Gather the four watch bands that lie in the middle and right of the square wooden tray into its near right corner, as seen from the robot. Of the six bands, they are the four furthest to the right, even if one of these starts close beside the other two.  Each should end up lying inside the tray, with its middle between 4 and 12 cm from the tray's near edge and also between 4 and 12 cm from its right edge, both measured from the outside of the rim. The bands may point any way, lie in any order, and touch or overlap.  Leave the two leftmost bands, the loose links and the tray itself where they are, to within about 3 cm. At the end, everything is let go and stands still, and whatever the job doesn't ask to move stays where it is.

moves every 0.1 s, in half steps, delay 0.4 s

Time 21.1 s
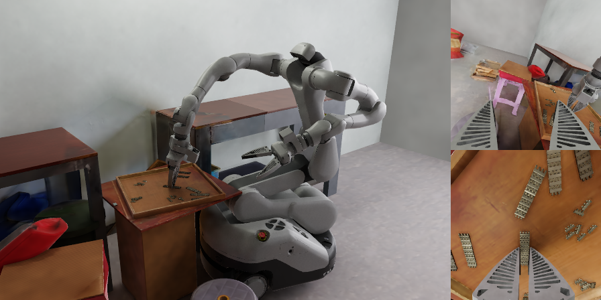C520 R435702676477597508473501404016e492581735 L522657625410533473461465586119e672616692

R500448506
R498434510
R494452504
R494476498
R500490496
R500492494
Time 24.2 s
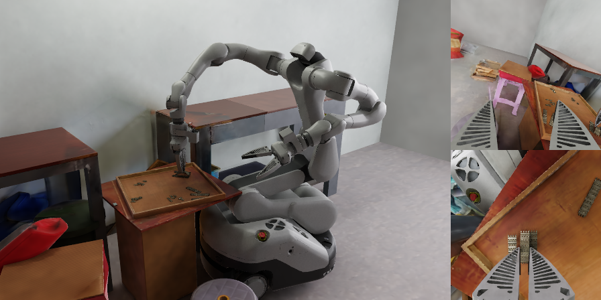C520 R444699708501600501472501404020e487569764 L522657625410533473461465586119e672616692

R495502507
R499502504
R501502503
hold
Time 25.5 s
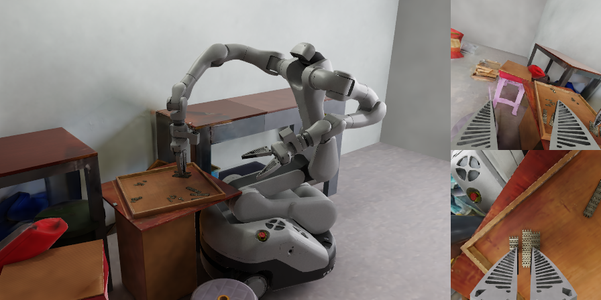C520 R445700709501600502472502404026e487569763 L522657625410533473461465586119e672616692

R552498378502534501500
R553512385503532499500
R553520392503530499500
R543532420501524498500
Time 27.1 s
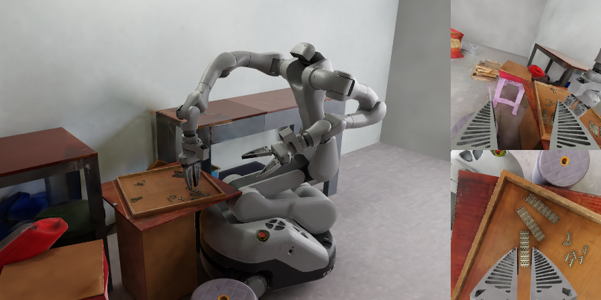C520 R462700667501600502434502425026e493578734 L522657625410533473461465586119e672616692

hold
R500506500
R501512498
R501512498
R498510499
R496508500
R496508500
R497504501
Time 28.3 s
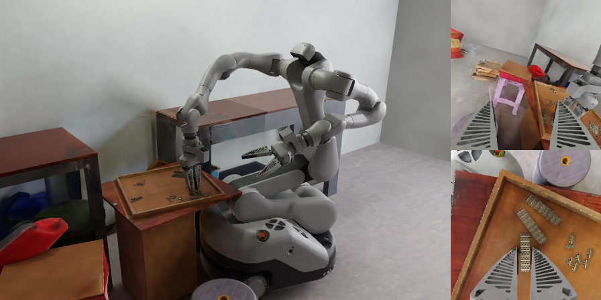C520 R463703667502600502433502426026e493580734 L522657625410533473461465586119e672616692

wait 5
R499500502500500500486
R499500502500500500486
R500500500500500500494
R500500500500500500495
R500500500500500500495
R500500500500500500496
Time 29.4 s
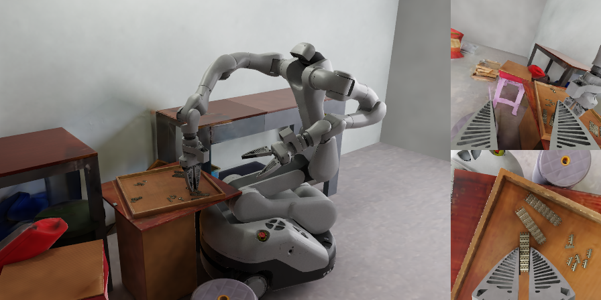C520 R462703667501600502434502425017e493580733 L522657625410533473461465586119e672616692

R500486500500500500506
R500470500
R496448505
R495436509
R497454503
R497478497
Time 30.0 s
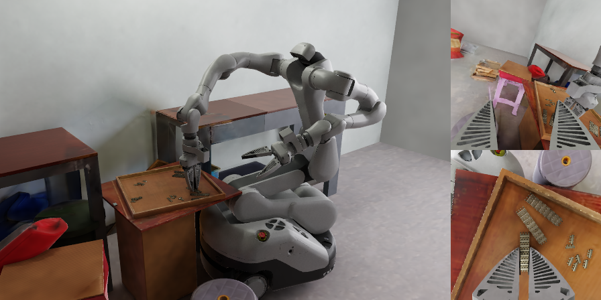C520 R463702667502600502434503425017e493579734 L522657625410533473461465586119e672616692

R502492494
R502494494
R502494494
R500492494
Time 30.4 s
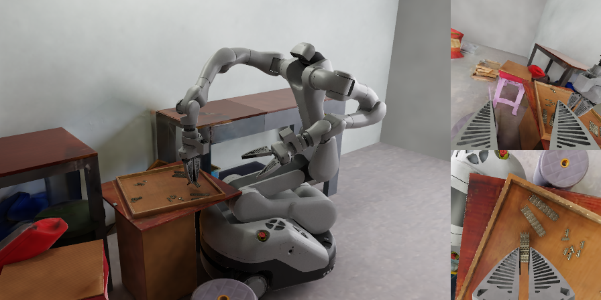C520 R462694669501600502434503425017e492573736 L522657625410533473461465586119e672616692

R500494496
hold
hold
hold
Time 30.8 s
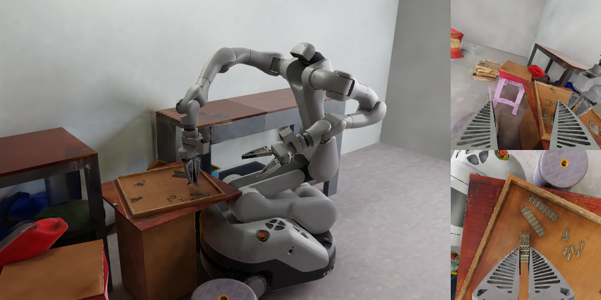C520 R462693669501600502434502425017e492573736 L522657625410533473461465586119e672616692

hold
R497500514500496500500
R493500530500492500500
R483500564500484500500
R475500591500478500500
R472498611498474499500
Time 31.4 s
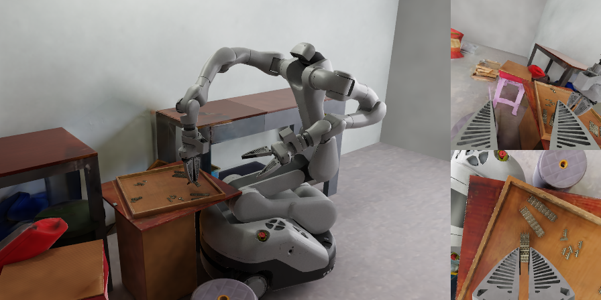C520 R462693669502600502434502425017e492572737 L522657625410533473461465586119e672616692

R470498621498472499500
R470496626498472499500
R472496622498470499500
R476496611498472499500
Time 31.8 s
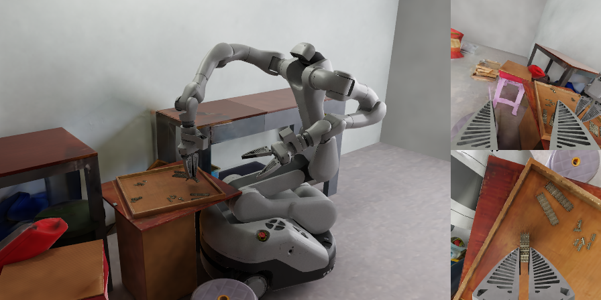C520 R459693682502600502444503418017e489567747 L522657625410533473461465586119e672616692

R480496599499476497500
R488506572499484497500
R492514550498488499500
R497528526498494499500
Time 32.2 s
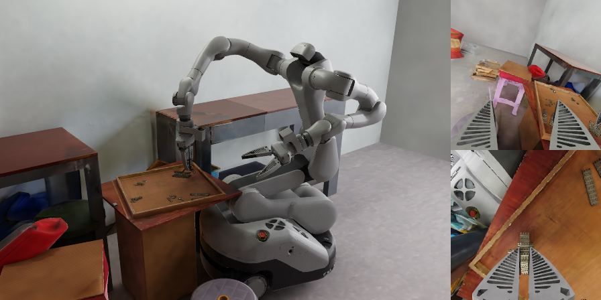C520 R452693707501600502462502408017e488561765 L522657625410533473461465586119e672616692

R502538511
R508540507
R507534509
R505524508503500499514
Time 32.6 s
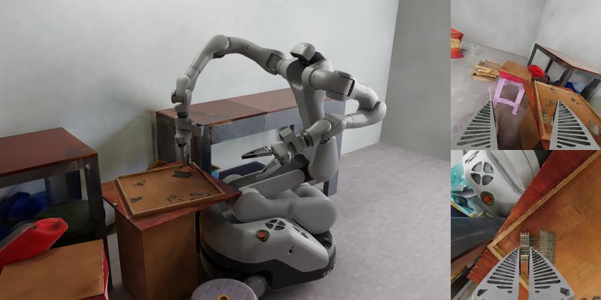C520 R448694719501600501472501404017e489560774 L522657625410533473461465586119e672616692

R504518508503500499510
R504512508503500499505
R504508506
R506508507
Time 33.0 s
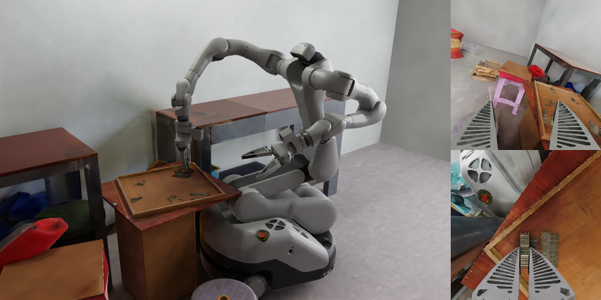C520 R448699719501600500472501404021e488563773 L522657625410533473461465586119e672616692

R506508507
R506508507
R505506504
R503504503
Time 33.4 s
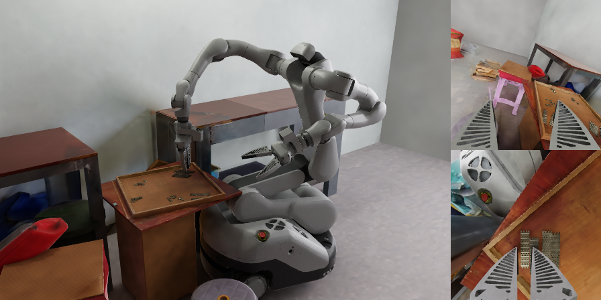C520 R448700720501600501472501404026e488564773 L522657625410533473461465586119e672616692

R501502503
hold
hold
hold
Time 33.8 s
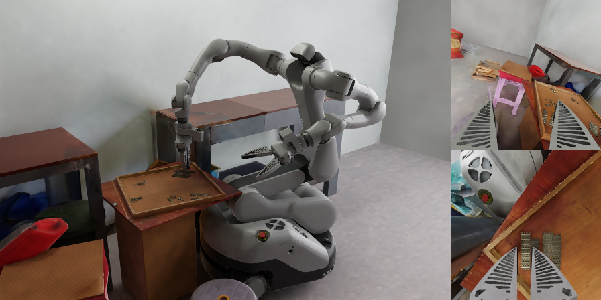C520 R449700720502600501472502404026e488564773 L522657625410533473461465586119e672616692

R500484500
R500468500
R488436491500498500524
R478412485497500501524
R463404473497500503533
R456406469497500503523
R464432472497498501512
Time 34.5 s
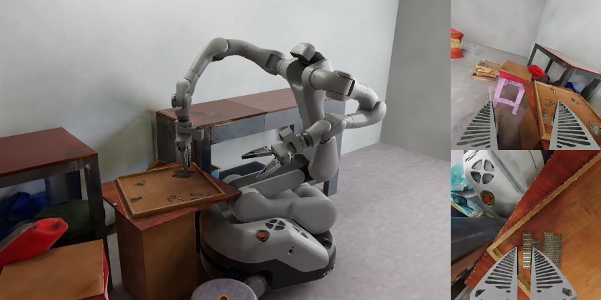C520 R449696721503600503472503404036e488561773 L522657625410533473461465586119e672616692

R474452478
R488476485
R497492490
R503498492
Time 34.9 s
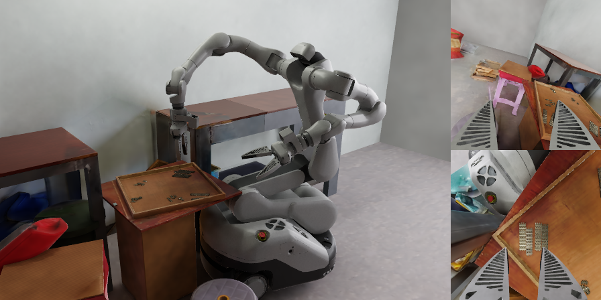C520 R442680717502600502472502404069e489557773 L522657625410533473461465586119e672616692

R503496492
R503496492
R503496492
R502498494
